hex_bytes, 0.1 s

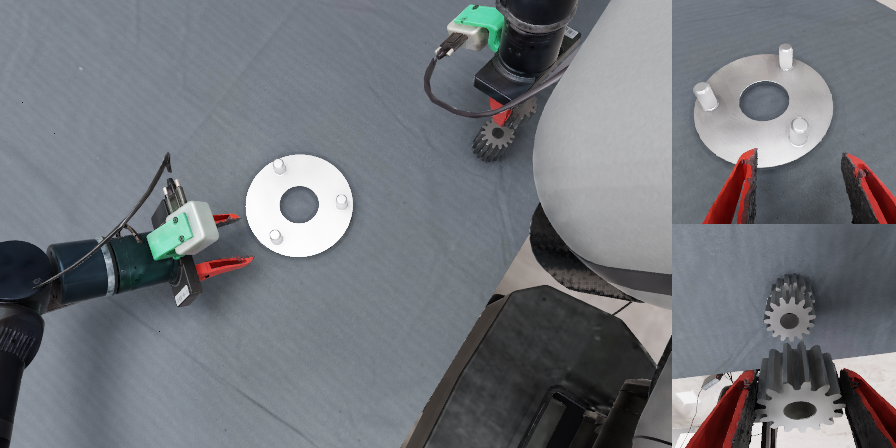R 205 584 298, 14 98 -14, 69 1 73, 42. L -118 647 155, 79 54 31, 36 1 -93, 44. Camera 708, 0 96 26, 100 0 0

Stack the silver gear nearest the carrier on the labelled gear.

80480080E800800800FFF8018028128008008008ED
